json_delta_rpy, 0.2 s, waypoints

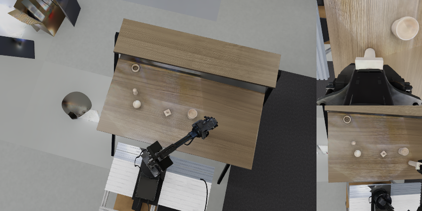R 218 -200 123, -3 1 -100, 100 -3 -3, 43. Camera 10 -38 1368, 21 6 -98, 22 -97 -1

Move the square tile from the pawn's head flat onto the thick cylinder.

{"arm": {"position": {"x": 0.3, "y": -4.6, "z": -12.2}, "rotation": {"roll": -0.5, "pitch": -0.4, "yaw": -0.2}, "grip": 0.74}}
